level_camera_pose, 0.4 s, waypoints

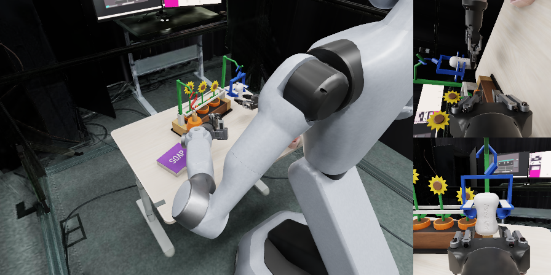R 151 714 1070, -74 17 65, 66 0 75, 50. L 53 719 926, 30 34 89, 7 92 -37, 21. Camera 825, -1 67 74, 100 1 0
R538679517426517565566500575050 L513680482530534589507592463021

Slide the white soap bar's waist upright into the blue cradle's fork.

R536679520426517565566500575010 L513680482530534589507592463022
